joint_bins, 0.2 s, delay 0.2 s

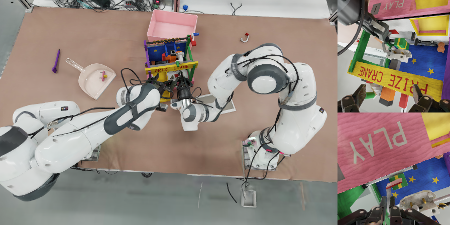R joints 44 41 32 -131 -127 77 0, 365 -38 138, 98 19 4, -19 92 34, 7. L joints 10 -48 -83 -147 86 166 17, 274 49 264, 88 -33 -34, 24 93 -26, 75. Camera -207 10 1090, 32 1 -95, 5 -100 1

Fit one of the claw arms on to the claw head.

128 130 128 130 129 126 128 0 128 128 128 128 128 128 128 229
